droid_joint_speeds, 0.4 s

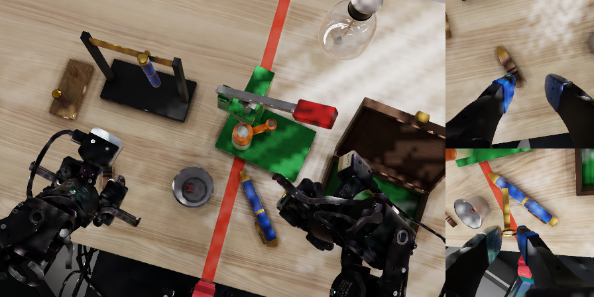R joints 0 11 -3 101 37 -28 -89, 230 -93 105, 10 43 -90, -35 -83 -44, 14. L joints 15 -54 33 117 -39 32 40, 206 179 93, 49 -4 -87, -21 -98 -7, 29. Camera 135 -21 818, 21 6 -98, 27 -96 0

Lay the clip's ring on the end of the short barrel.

[-0.08, 0.00, -0.16, 0.04, 0.44, -0.10, 0.16, 1.00, 0.38, 0.01, -0.11, -0.01, 0.35, -0.19, -0.42, 0.68]
